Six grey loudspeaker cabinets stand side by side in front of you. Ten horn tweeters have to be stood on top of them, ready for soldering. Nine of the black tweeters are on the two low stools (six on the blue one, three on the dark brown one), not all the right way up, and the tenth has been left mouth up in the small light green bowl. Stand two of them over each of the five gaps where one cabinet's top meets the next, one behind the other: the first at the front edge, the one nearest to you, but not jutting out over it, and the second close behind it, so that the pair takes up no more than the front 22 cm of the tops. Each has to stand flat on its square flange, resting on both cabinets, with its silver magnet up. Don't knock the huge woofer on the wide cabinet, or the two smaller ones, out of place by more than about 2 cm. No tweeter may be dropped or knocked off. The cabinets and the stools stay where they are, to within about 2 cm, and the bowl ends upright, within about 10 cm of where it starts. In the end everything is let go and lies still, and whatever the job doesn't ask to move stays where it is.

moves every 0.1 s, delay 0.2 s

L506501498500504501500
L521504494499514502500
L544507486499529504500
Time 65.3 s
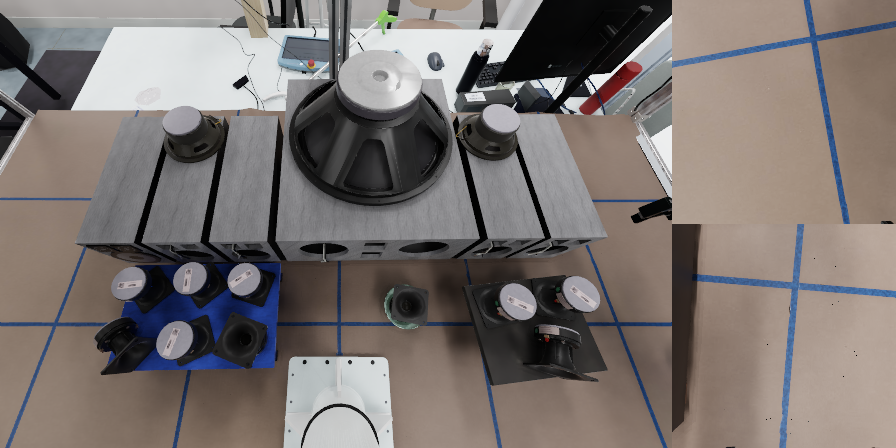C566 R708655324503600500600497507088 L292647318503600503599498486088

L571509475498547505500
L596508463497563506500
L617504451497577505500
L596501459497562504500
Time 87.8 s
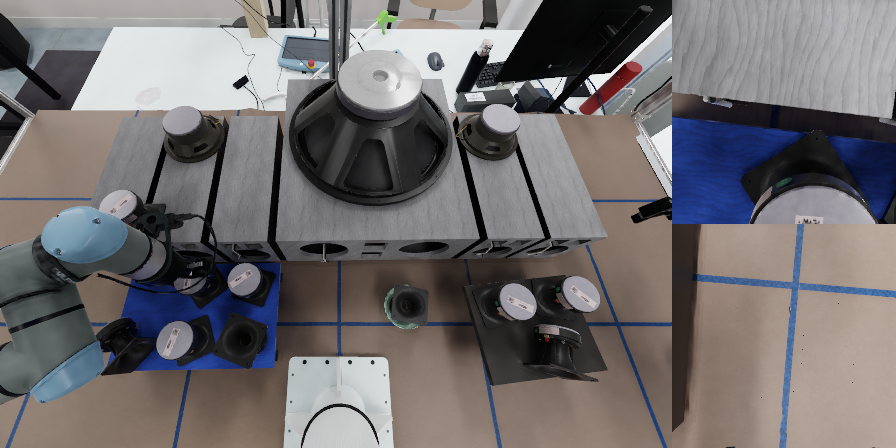C566 R708655324503600500600497507088 L418661288501600500598499518081

hold
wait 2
L499482497
L499463494
L500444494500492500490
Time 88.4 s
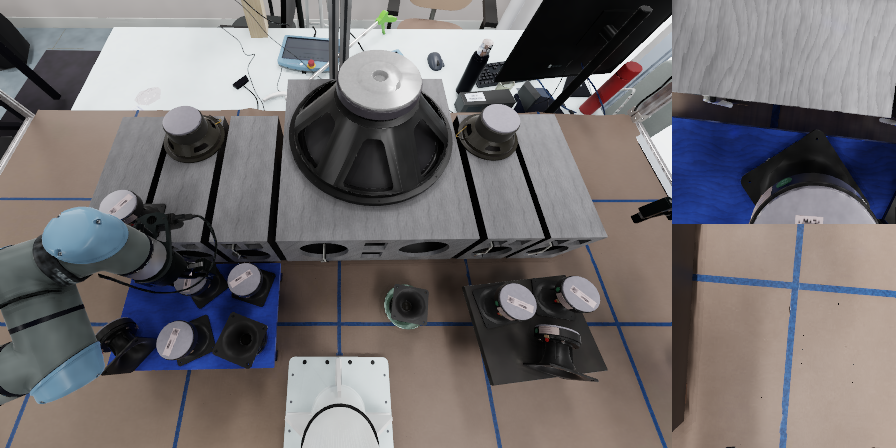C566 R708655324503600500600497507088 L418661287500600500598500518081

L501431495500484499490
L501425497500476499490
L501422498500471499490
L500421499500468499490
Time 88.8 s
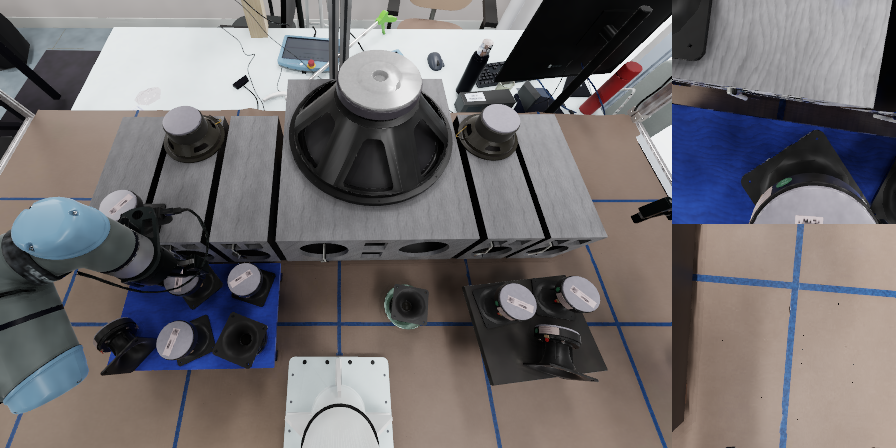C566 R708655324503600500600497507088 L418650286499600500597501523081

L500421499500467500490
L500439499500474500490
L500458499500482500490
L500475499500490500490
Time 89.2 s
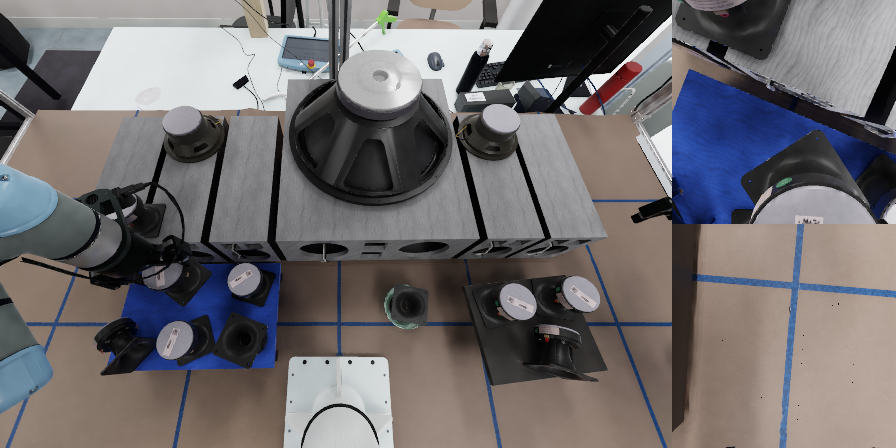C566 R708655324503600500600497507088 L418632286500600500588500547081

L500487499500495500490
L500493500
L501496500
L501497500
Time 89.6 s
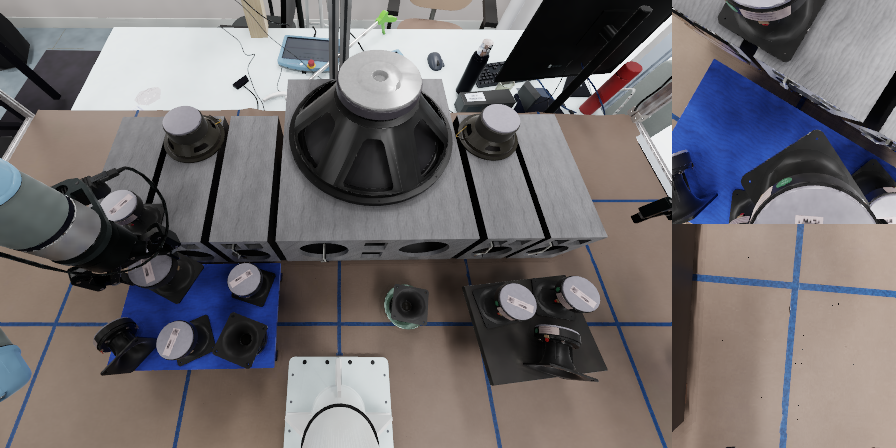C566 R708655324503600500600497507088 L418625286499600500582501557081

hold
hold
hold
hold
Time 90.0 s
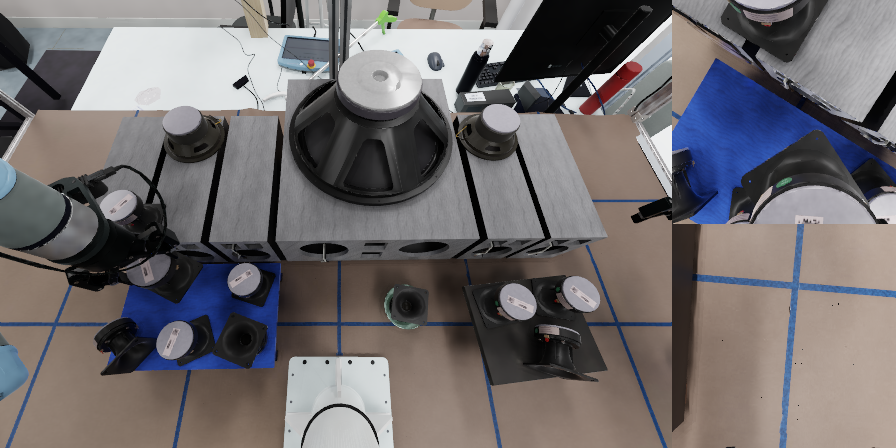C566 R708655324503600500600497507088 L418624286499600500582501558081

hold
L502505510500497500490
L508513535501487500490
L515521569501475501490
L520522599501464501490
L522518614501459501490
L519511603501464500490
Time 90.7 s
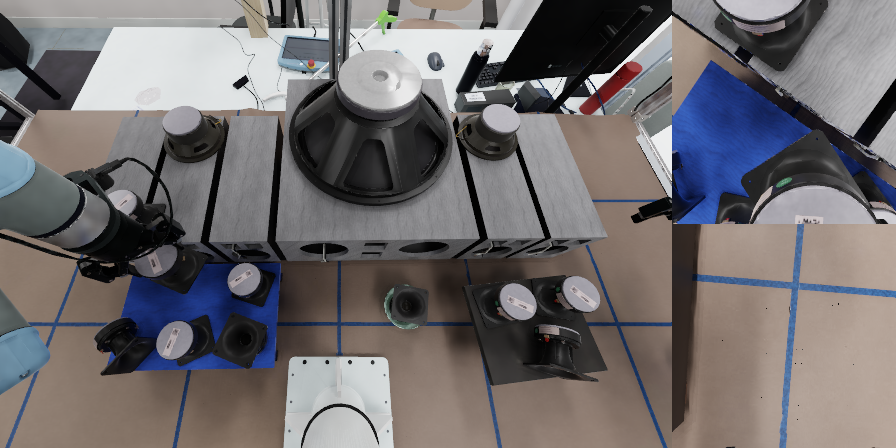C566 R708655324503600500600497507088 L420627296499600500574500567081

L513505575501474500490
L507502547500483500490
L504500525500491500490
L502500513500495500490
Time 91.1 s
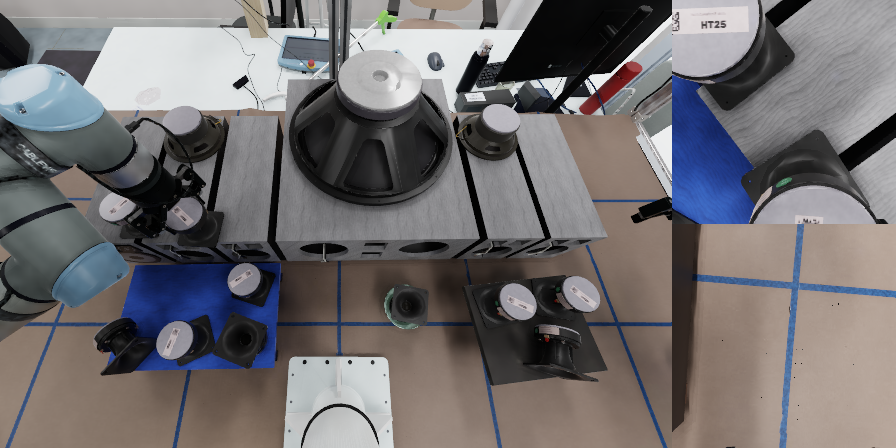C566 R708655324503600500600497507088 L425630318499600501553500585081

L501500506
L500500503
hold
hold
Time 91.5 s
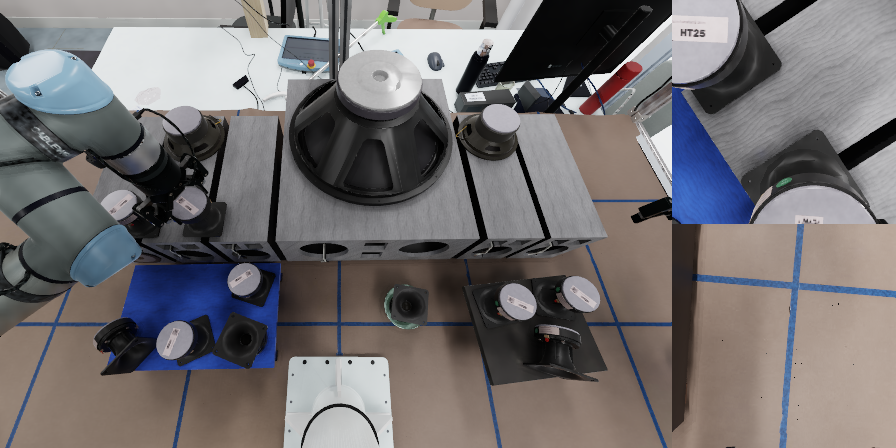C566 R708655324503600500600497507088 L426630321499600501549500587081

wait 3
L500503500
L500505500
L500507500
L500509500
L500509500
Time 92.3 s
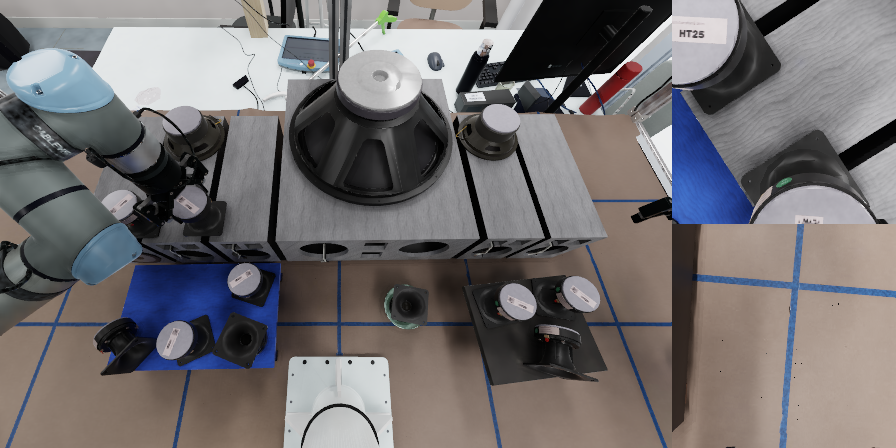C566 R708655324503600500600497507088 L425630322499600501549500587081

L500508500
L500507499
L500506499
L500504499500500500514
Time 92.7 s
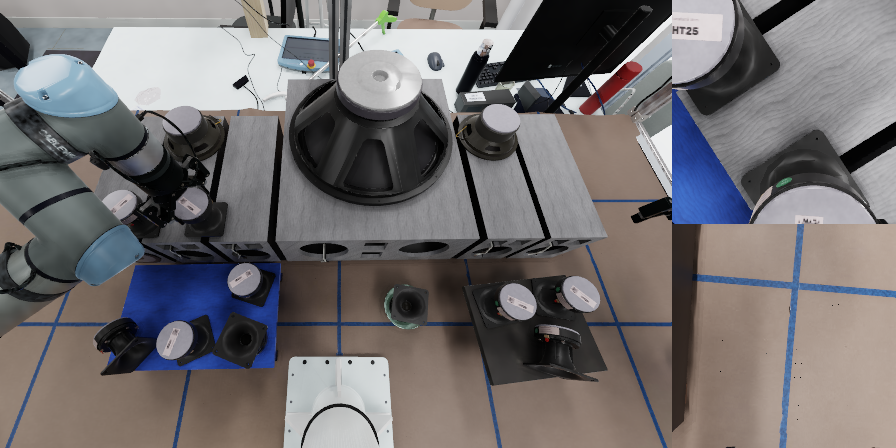C566 R708655324503600500600497507088 L425632322499600501549500587081

L500503499500500500506
L500502500500500500506
L500502500500501500506
hold
